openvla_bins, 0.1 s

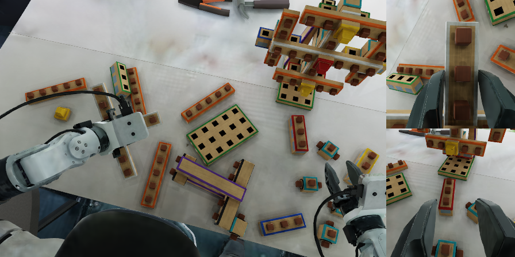R 287 76 558, -7 -75 65, 100 -6 3, 39. L -122 -7 617, 47 -25 85, 31 94 10, 31. Camera 687, 0 -38 -92

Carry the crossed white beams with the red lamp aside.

128 128 128 128 128 128 121 129 136 129 121 126 140 0
